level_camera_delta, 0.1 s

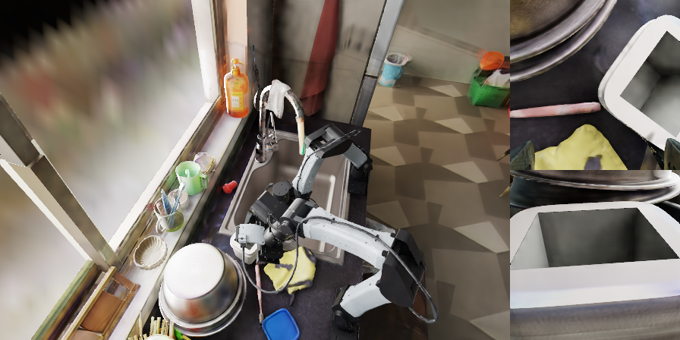R -3 923 525, -62 14 -77, -78 1 63, 89. L 15 826 434, -38 92 9, -2 -11 99, 74. Camera 982, 0 74 68, 100 0 0

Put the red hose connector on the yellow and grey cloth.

R500500500500500500460 L477479545504516507499
